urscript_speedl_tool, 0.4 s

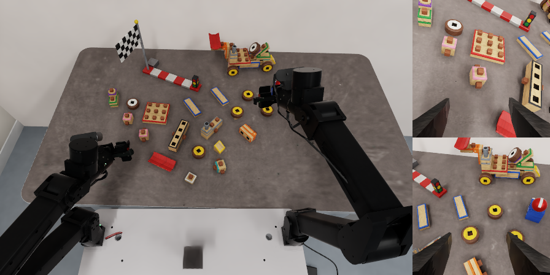R 199 572 513, -23 56 80, 97 8 23, 53. L -267 687 388, 18 55 81, 96 -28 -2, 56. Camera 836, 1 86 52, 100 -1 0

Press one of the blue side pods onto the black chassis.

speedl(in_tool([0.034, -0.025, 0.140, 0.08, -0.27, -0.15]), a=5) # right
rq_move(102) # right
speedl(in_tool([-0.011, 0.055, 0.036, -0.03, -0.27, 0.18]), a=5) # left
rq_move(105) # left
